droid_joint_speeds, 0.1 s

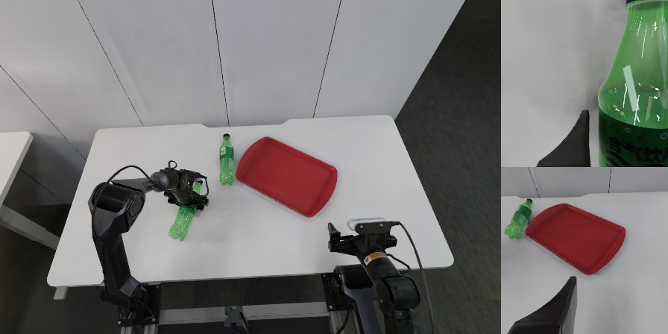R joints 1 1 -28 0 63 1, 112 -306 270, 83 4 -55, 2 -100 -4, 99. L joints -21 116 -60 1 34 -3, 328 179 29, 7 -2 -100, -32 -95 0, 84. Camera -145 -34 987, 55 -2 -84, -7 -100 -2

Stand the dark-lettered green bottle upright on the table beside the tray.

[0.00, 0.00, 0.00, 0.00, 0.00, 0.00, 0.00, 0.01, 0.00, 0.01, -0.02, -0.02, 0.03, 0.58]
